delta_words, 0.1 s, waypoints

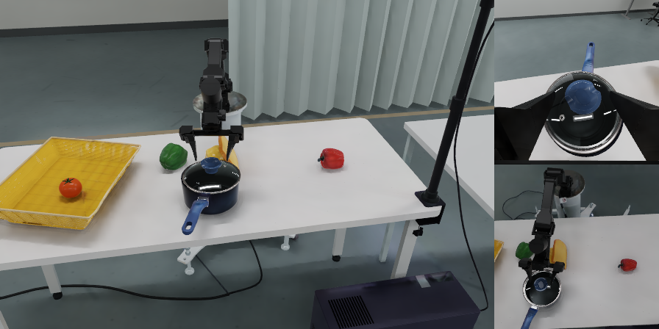R -98 693 1084, 1 61 -79, -100 1 -1, 86. Camera 840, 0 55 83, 100 -1 0

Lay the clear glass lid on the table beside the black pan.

R left 1 down 9 near 9 ccw 1 tipleft 1 open 1
